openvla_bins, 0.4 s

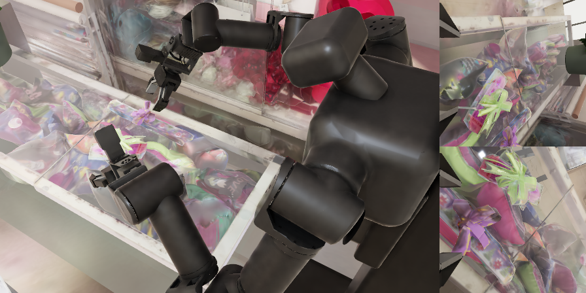R -213 -143 1233, -54 70 47, -35 -69 63, 82. L -284 58 1018, -49 -9 87, 79 -46 40, 85. Camera 914, 0 -67 -75

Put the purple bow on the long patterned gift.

154 100 111 128 128 128 197 128 128 128 128 128 128 205
